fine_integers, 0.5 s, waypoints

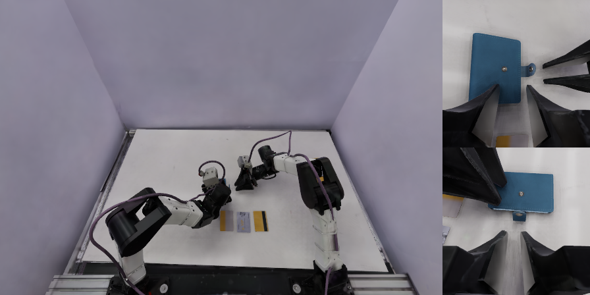R 382 -43 32, -16 91 -38, 99 15 -4, 17. L 347 25 40, 87 -12 -48, 7 -93 36, 41. Camera -121 20 857, 66 1 -75, 0 -100 -1
38206,-4348,3228,-13677,-15548,-8680,1708,34729,2534,4007,24646,3461,14123,4117

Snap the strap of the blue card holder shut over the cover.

38607,-4175,4347,-13554,-15733,-9006,0,34298,2947,2941,24688,3480,14053,4224
